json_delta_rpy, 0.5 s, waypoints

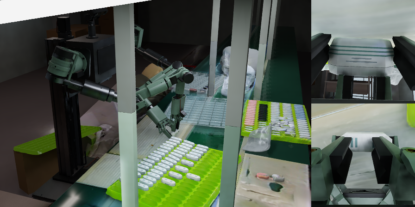R 436 24 54, -10 4 -99, -25 -97 -2, 22. L 428 23 12, 76 -20 -61, 25 97 0, 62. Camera 938 -1677 846, -32 88 -34, 94 34 0

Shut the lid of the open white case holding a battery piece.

{"right": {"position": {"x": 1.2, "y": -1.4, "z": 13.5}, "rotation": {"roll": 0.0, "pitch": 0.0, "yaw": -0.5}, "grip": 0.32}, "left": {"position": {"x": 0.3, "y": 0.0, "z": 0.0}, "grip": 0.79}}
